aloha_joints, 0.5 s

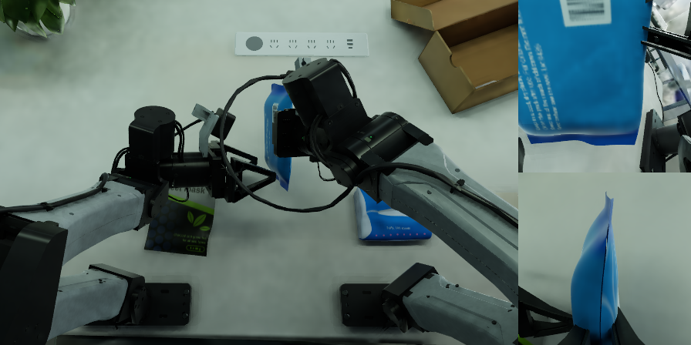R joints 36 73 51 -31 2 31, 275 -36 148, 51 32 -80, 16 -95 -28, 12. L joints -16 82 19 26 61 -21, 219 13 104, 13 -95 -29, -55 -31 77, 98. Camera 2 2 717, 32 1 -95, 0 -100 -1
[-0.283, 1.423, 0.326, 0.453, 1.064, -0.358, 1.00, 0.630, 1.271, 0.882, -0.540, 0.039, 0.535, 0.12]

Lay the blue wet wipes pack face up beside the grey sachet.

[-0.054, 1.334, 0.735, -0.318, 0.768, -0.095, 1.00, 0.927, 1.338, 1.099, -1.003, 0.471, 0.343, 0.00]
